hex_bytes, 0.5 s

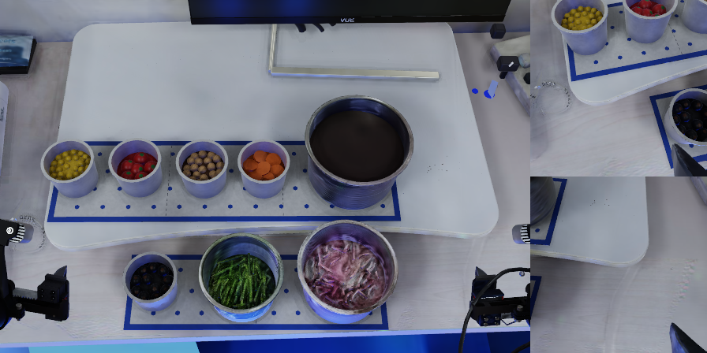R 320 726 282, -7 65 76, 100 1 9, 87. L -293 723 285, 14 66 74, 98 -1 -17, 87. Camera 857, 1 86 50, 100 -1 0

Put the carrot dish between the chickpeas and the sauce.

done
